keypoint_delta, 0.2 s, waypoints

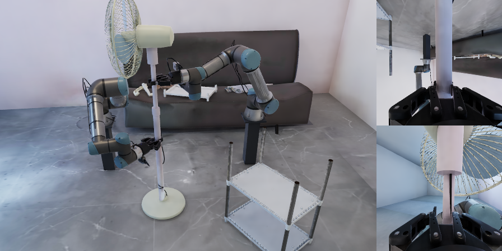R -214 615 1583, -91 1 -42, -42 0 91, 37. L -197 991 1594, 62 0 78, -78 0 62, 37. Camera 1205, -1 49 87, 100 2 0

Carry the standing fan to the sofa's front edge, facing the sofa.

R502490500486499532516498467 L499494500528500477471500523
